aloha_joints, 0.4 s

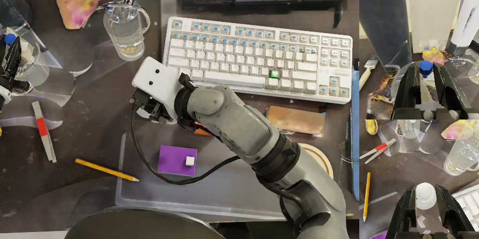R joints -52 -17 41 -4 29 56 20, 287 88 88, 25 73 -64, 95 -32 0, 27. L joints -35 90 -82 2 -93 -47 9, 333 317 127, 98 0 -20, 0 -100 1, 19. Camera 100 0 729, 23 3 -97, 14 -99 0
[-0.604, 1.575, -1.430, 0.039, -1.620, -0.823, 0.151, 0.24, -0.906, -0.295, 0.715, -0.078, 0.511, 0.977, 0.345, 0.34]

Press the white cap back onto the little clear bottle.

[-0.604, 1.575, -1.430, 0.039, -1.620, -0.823, 0.151, 0.00, -0.879, -0.302, 0.749, -0.040, 0.509, 1.018, 0.339, 0.00]
